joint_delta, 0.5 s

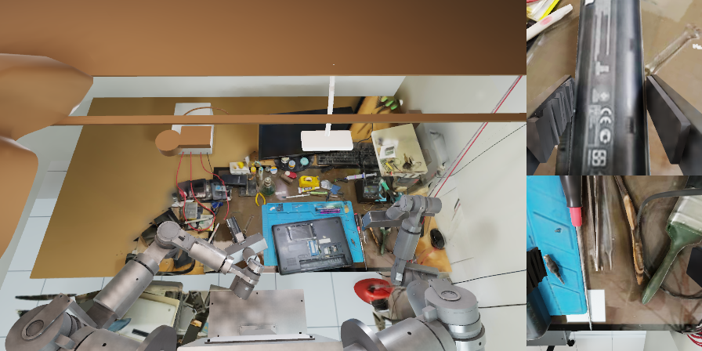R joints 120 -60 -71 -103 10 140 -8, 409 -534 90, -1 -2 -100, 1 -100 2, 96. L joints 23 98 20 -86 -49 108 -141, 382 78 68, 53 25 -81, 41 -91 -1, 46. Camera 69 5 1269, 46 -3 -89, -3 -100 2

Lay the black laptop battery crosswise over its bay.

L386554542514382302716489
